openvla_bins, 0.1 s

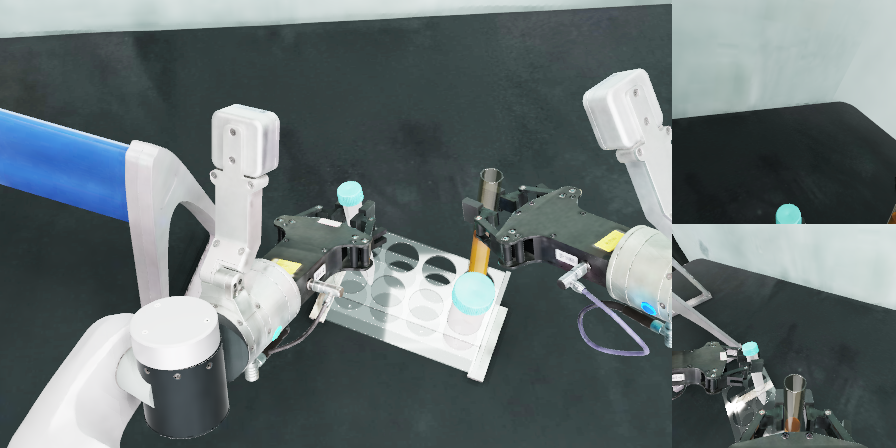R 124 -15 799, -65 -31 70, 74 -47 48, 18. L 15 -9 858, 48 -45 75, 88 21 -44, 15. Camera 849, 0 -49 -87

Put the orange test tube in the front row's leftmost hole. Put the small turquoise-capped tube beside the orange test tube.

128 125 118 138 130 127 0 130 123 119 135 121 133 0
